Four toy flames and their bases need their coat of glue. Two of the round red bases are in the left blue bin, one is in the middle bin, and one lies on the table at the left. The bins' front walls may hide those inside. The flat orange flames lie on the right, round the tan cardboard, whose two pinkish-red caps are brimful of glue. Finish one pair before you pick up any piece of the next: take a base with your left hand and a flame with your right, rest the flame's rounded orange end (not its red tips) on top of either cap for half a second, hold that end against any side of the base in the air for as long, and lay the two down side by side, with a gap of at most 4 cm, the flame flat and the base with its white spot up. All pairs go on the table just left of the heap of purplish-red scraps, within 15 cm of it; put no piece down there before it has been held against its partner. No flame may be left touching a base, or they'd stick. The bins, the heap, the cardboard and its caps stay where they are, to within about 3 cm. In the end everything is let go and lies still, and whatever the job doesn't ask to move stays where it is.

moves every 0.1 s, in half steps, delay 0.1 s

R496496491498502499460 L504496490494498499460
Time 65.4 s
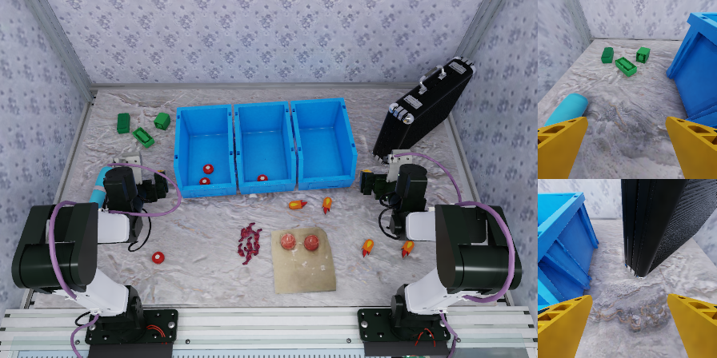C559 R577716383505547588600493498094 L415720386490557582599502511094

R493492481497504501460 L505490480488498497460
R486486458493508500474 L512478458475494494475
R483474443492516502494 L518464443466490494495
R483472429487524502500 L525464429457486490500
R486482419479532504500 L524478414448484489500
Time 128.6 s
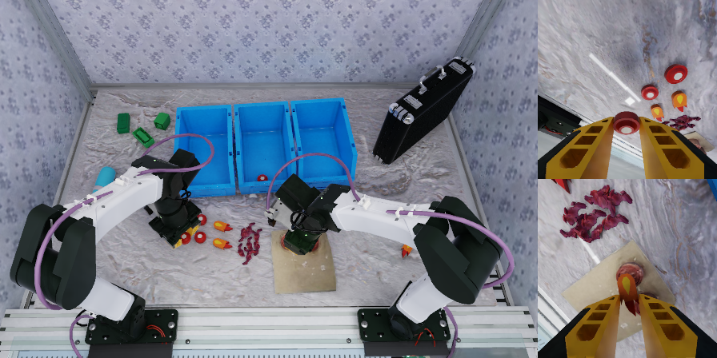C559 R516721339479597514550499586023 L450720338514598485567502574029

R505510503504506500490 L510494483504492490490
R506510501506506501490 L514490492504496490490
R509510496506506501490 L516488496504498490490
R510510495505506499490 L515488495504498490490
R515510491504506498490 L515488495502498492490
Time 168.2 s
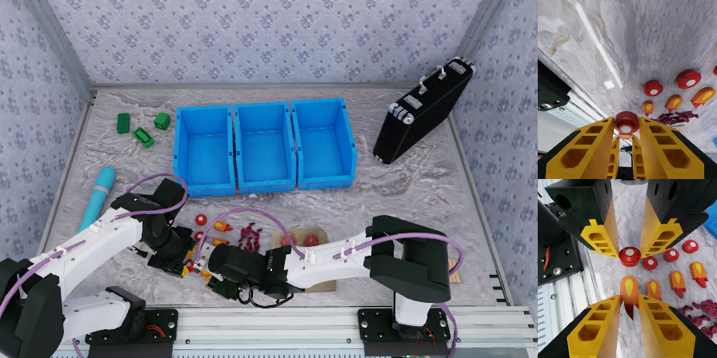C559 R468717316437572528536495593021 L454721324536593490534497594029

R502502497
R502502497
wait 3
L507502497
L510502495
L516504493
L515504495
L515506495
L516506496
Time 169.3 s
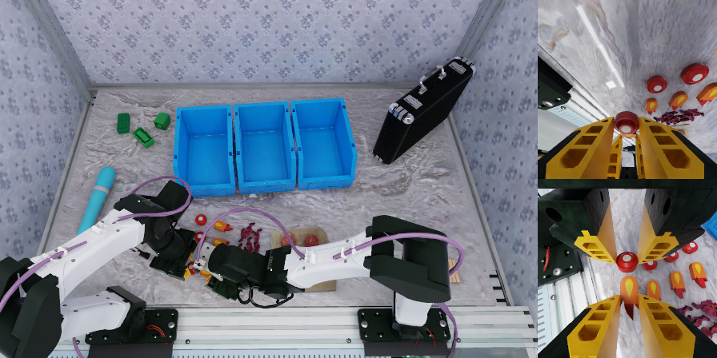C559 R468717316437572528536495593021 L456721322535593488536498593029

L514506499
L511504505503494499490
L510502506
L509502508
L509502508
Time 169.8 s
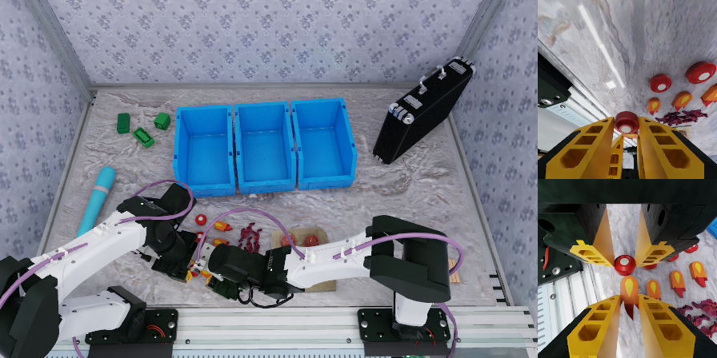C559 R468717316437573528536495593021 L456721321534593488535499594029

L509502508
L509502508
L507502507
L506502506
L506500506
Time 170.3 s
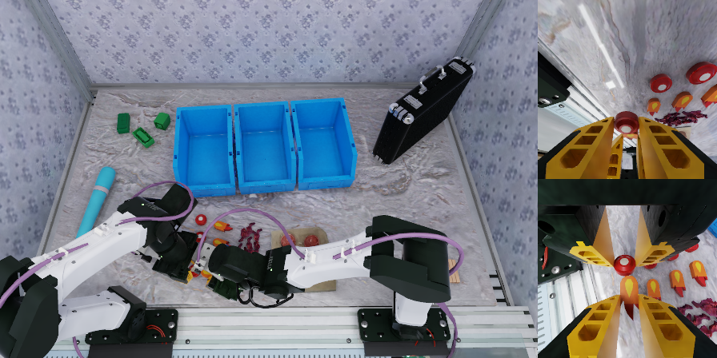C559 R468718316438573528536495593021 L457722321534593489534499594029

L505500503
L503500502
R497496501
R496496500
R497496498
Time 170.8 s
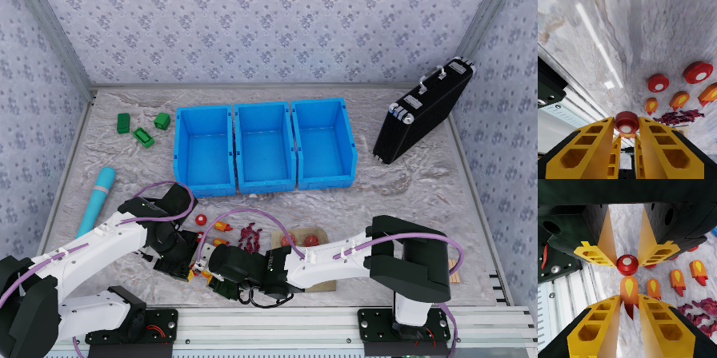C559 R469718316438573528536495593021 L457722322535593490533498594029

R496496500
R497496501
R497496501
R496496500
R505500499 L500510500
R514506497 L500522500499502502490
R525520494 L497538501503502514490
R531528491 L496548500507500523490
R527520493 L490538501507498523490
R516518496499500497490 L482530510509494524490
